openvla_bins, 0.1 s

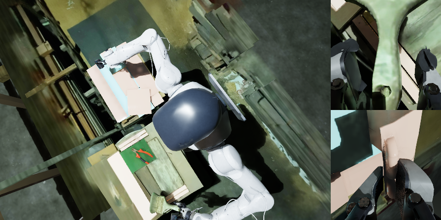R -450 -449 1249, -37 -43 82, -40 -72 -56, 12. L 62 644 1019, -67 8 74, 11 -97 20, 55. Camera 1297, 0 -17 -99

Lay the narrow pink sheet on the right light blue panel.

133 136 136 128 128 128 0 128 128 128 128 128 128 30
